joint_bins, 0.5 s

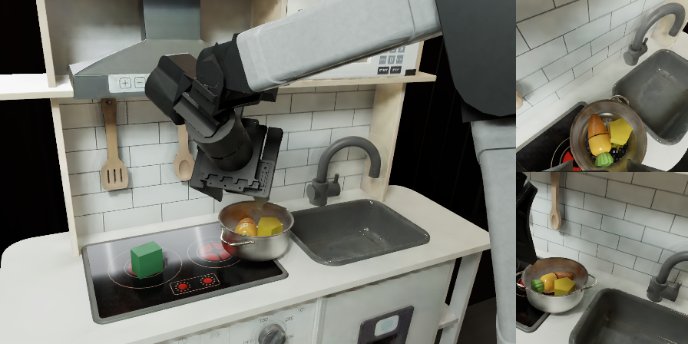R joints 28 108 85 -42 46 57, 419 110 109, 60 -51 -62, -65 -76 0, 61. Camera -113 341 394, 83 -40 -38, -42 -91 5

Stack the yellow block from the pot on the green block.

118 129 120 143 119 122 162
